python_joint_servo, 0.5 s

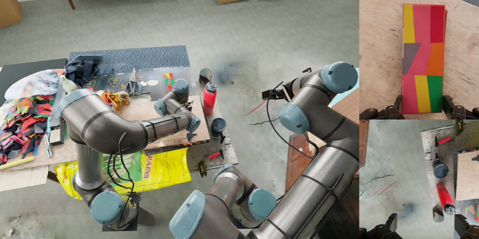R joints 44 -127 111 -94 -71 -41, 371 -366 424, 46 0 -89, 1 100 1, 87. L joints 46 -67 107 -130 -90 107, 498 10 44, -1 1 -100, 49 -87 -1, 63. Camera -83 24 1046, 50 -1 -86, -2 -100 0
right.servo_j([0.775, -2.208, 1.932, -1.643, -1.233, -0.714])
right.gripper.move(0.087)
left.servo_j([0.803, -1.162, 1.872, -2.269, -1.572, 1.862])
left.gripper.move(0.063)

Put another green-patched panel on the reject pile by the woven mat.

right.gripper.move(0.088)
left.servo_j([0.803, -1.200, 1.852, -2.213, -1.572, 1.863])
left.gripper.move(0.057)
